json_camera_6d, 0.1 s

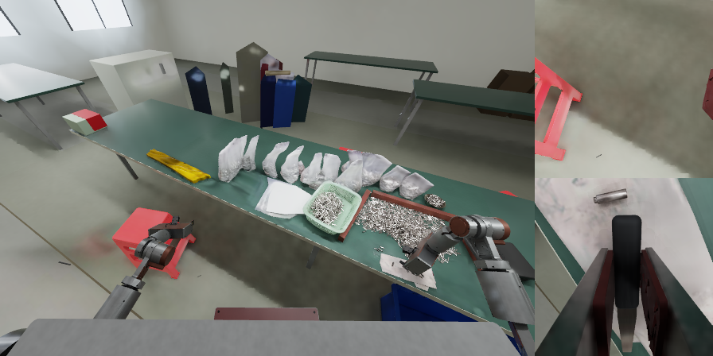R 572 356 734, 0 72 69, 77 -44 45, 12. L -426 230 916, -1 -4 100, 100 -2 1, 84. Base. Camera 816, 0 -72 -69
{"right": {"position": [0.572, 0.356, 0.734], "rotation": [-0.635, -0.535, 0.557, 0.772, -0.443, 0.455], "gripper": 0.012}, "left": {"position": [-0.426, 0.230, 0.916], "rotation": [-0.018, -0.999, -0.036, 1.000, -0.018, 0.007], "gripper": 0.084}, "base": [0.000, 0.000, 0.000]}

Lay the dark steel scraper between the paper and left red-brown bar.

{"right": {"position": [0.525, 0.334, 0.756], "rotation": [-0.636, -0.535, 0.557, 0.772, -0.445, 0.454], "gripper": 0.000}, "left": {"position": [-0.426, 0.230, 0.916], "rotation": [-0.017, -0.999, -0.035, 1.000, -0.018, 0.009], "gripper": 0.084}, "base": [0.000, 0.000, 0.000]}
